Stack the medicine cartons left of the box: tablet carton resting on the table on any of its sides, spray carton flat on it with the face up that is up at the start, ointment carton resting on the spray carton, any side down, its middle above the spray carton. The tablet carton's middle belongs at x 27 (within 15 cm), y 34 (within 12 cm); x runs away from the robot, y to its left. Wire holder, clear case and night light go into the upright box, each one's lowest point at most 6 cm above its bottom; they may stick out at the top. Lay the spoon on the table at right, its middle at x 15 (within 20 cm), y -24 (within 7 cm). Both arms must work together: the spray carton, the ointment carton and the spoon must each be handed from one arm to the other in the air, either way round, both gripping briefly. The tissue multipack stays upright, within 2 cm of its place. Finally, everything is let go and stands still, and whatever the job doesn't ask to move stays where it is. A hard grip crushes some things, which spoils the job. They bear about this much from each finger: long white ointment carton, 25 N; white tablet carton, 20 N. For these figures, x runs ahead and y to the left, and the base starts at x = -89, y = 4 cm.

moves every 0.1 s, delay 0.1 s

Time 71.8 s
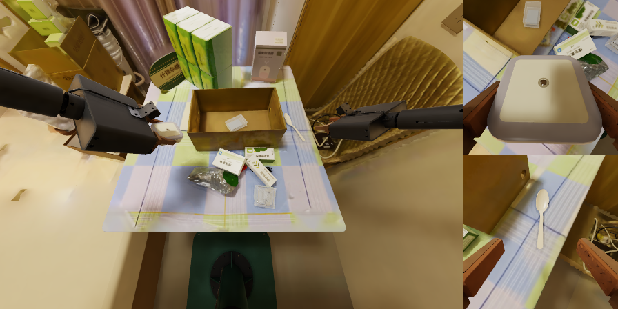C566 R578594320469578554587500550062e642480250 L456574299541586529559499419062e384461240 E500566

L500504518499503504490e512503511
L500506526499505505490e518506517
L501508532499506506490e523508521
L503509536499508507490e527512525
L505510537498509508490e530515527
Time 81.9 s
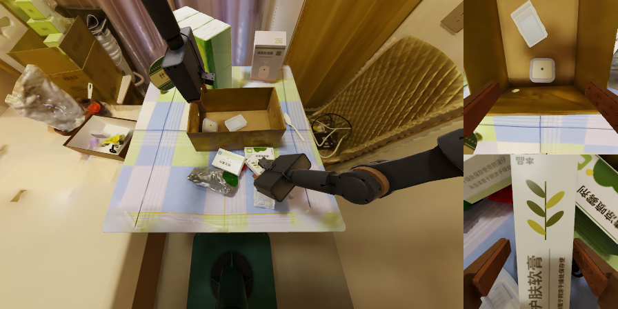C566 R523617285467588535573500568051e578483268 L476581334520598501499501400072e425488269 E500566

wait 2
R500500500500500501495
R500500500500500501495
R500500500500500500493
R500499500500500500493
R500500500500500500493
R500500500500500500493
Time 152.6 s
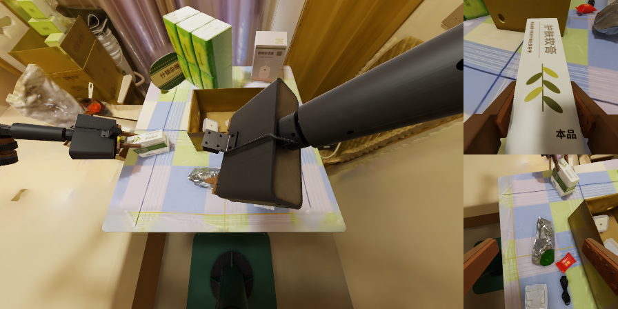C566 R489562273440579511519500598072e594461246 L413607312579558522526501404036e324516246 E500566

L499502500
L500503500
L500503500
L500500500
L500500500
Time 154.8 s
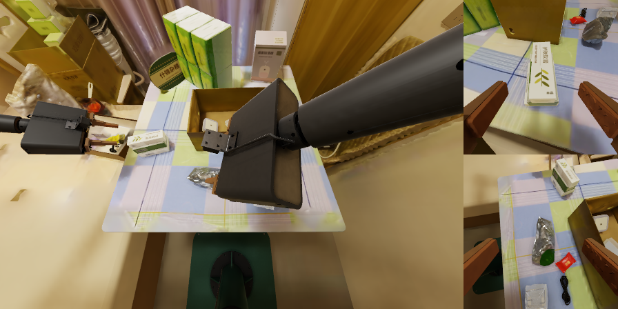C566 R489564273441580510518500598072e588462246 L403593310578558522526501403060e322505236 E500566

R539583481494497474500e445508500
R559597478493496466500e431514496
R571588483496497464500e429519492
R568565489498498469500e440519490
R546536495499499481500e463514492
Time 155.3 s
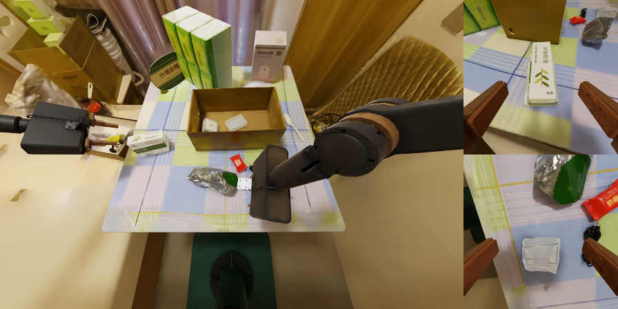C566 R519606263493600500514501599072e565467244 L403593310578558522526501404060e322505236 E500566

R519513499500500492500e486506496
R503502500
hold
hold
hold
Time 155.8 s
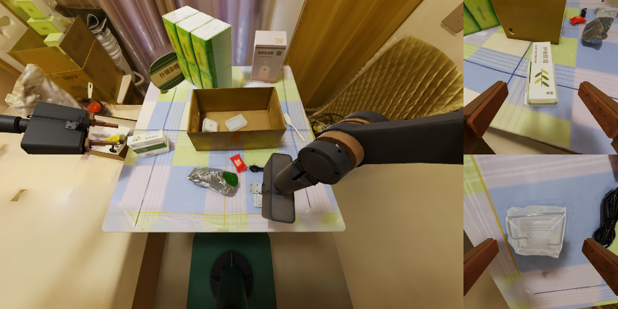C566 R524610264500600500514500599072e557470243 L403593310578558522526501403060e322505236 E500566

R499504498
R498507497500499501500
R498508497
R499507497
R500506498
R500506499
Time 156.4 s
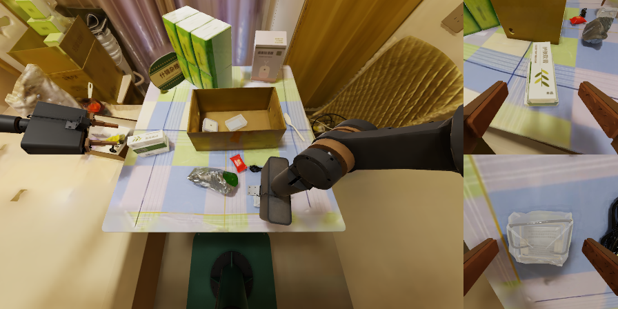C566 R523613262499600500513500599072e556472244 L403593310578558522526501403060e322505236 E500566

R500506500
R500506500
R500506500
R500505500
R501504499
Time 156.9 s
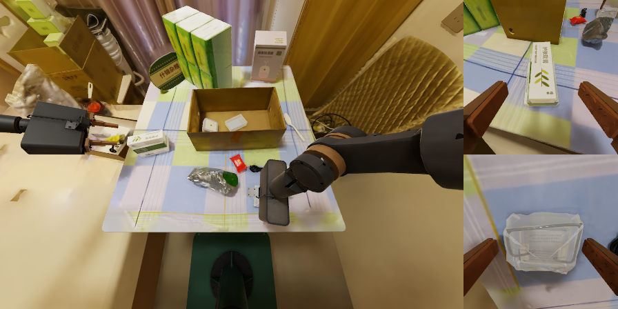C566 R523616262499600500514500599072e555474246 L403593310578558522526501403060e322505236 E500566

R500504500
R500504500
R500504500
R501504499
R500500500
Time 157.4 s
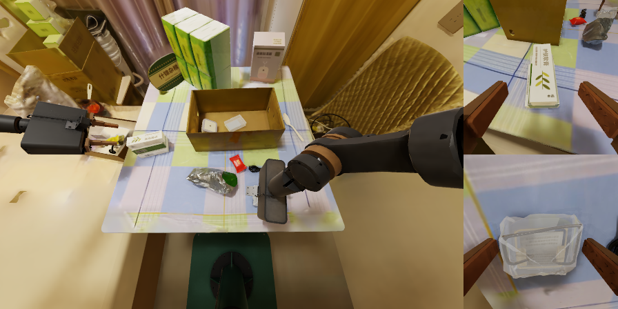C566 R522617264499600501514499599072e554475247 L403592310578558522526502404060e322505236 E500566

R500500500
R501501499
R501496499
R500495499
hold
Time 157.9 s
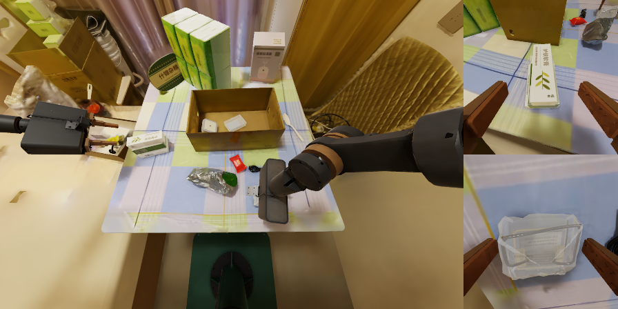C566 R523616263500600500513500599072e554474246 L403593310578558522526502404060e322505236 E500566

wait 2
R500501501
R500502502
R501502502
R501501502
hold
R500502501
R500503501
R500503500
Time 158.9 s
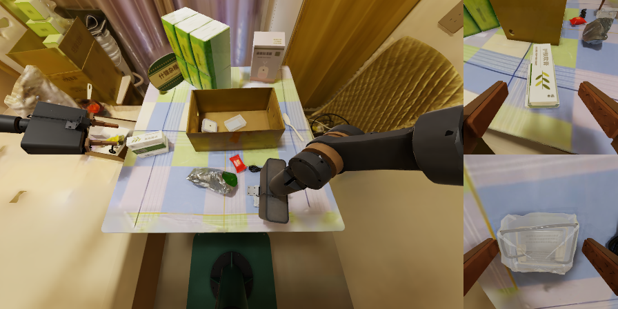C566 R523616263500600500513500599072e555474247 L403593310578558522526502404060e322505236 E500566

R500503499
R500503500
R500504500
R500504500
R500503500
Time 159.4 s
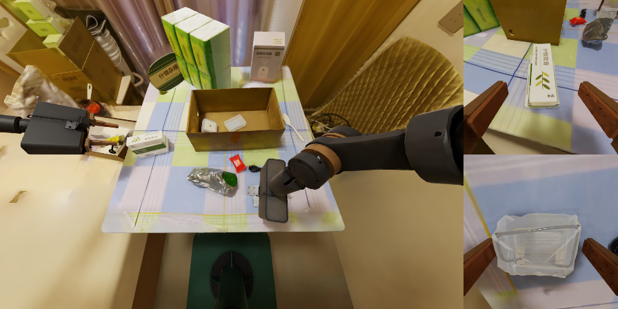C566 R523617263499600500513500599072e554475248 L403593310578558522526502404060e322505236 E500566

R500503500
R500503500
R500503500
R500503500
R500503500
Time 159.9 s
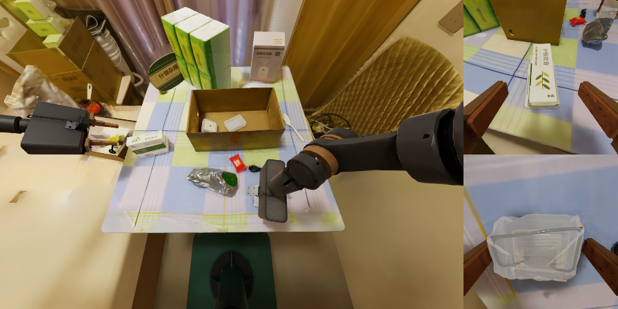C566 R524619263499600500513500599072e554476248 L403593310578558522526502404060e322505236 E500566

R499503500
R499503500
R500502500
hold
hold
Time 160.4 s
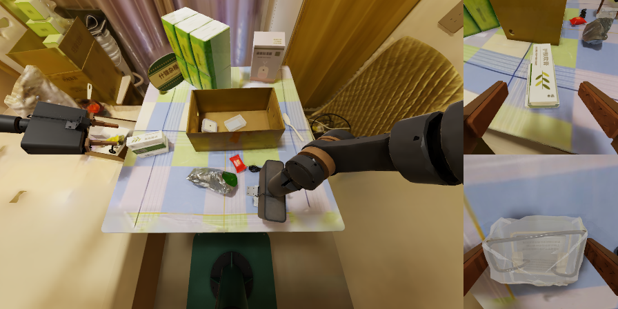C566 R523619263499600500513500599072e553477249 L403593310578558522526502404060e322505236 E500566

hold
R500501500500500500495
R500501500500500500495
R500501499500500500490
R500501500500500500490
R500501500500500500490
R500501500500500500495
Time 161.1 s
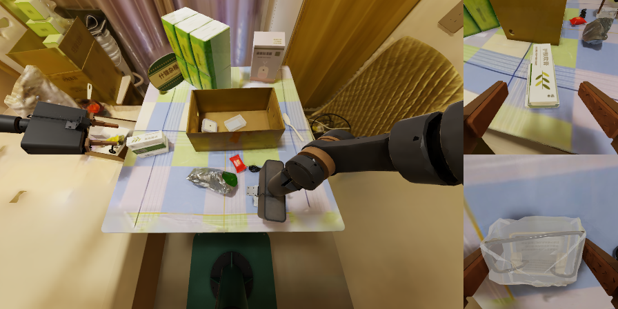C566 R523619264499600500513500599064e553477249 L403593310578558522526502404060e322505236 E500566

R500500500500500500495
R500500500500500500495
R500501499500500500505
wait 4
R500497500
R500494500
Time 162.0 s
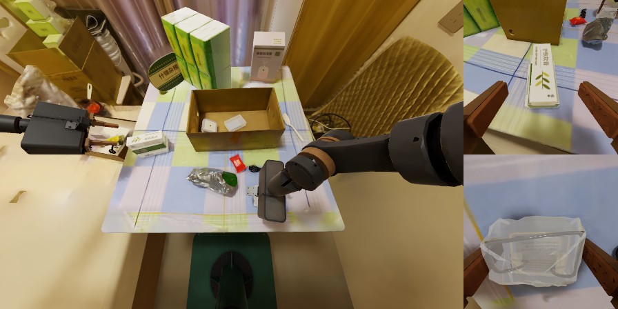C566 R523619264499600501513500599065e554476248 L403593310578558522526501404060e322505236 E500566

R500488500
R500484500
R500490501
R500498501
hold
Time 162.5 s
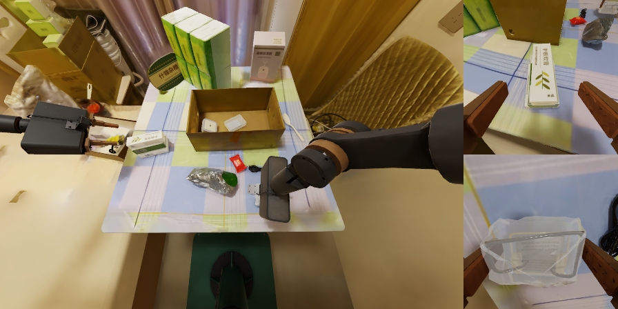C566 R524614264500600501514499599065e556472244 L403593310578558522526501403060e322505236 E500566

hold
R500480500
R500460500
R499453502
R499453502
R499452502
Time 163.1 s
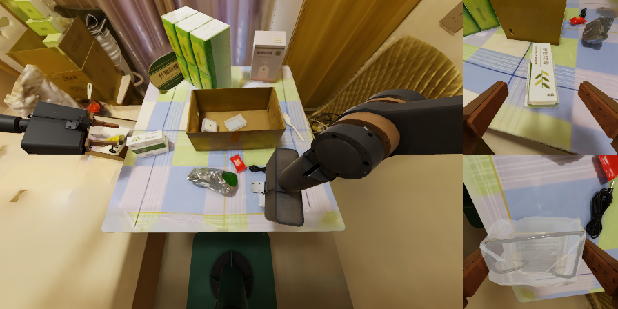C566 R524597263500600499514501599065e562464235 L403593310578558522526501403060e322505236 E500566

R499452502
R499472502
R498492502
hold
hold
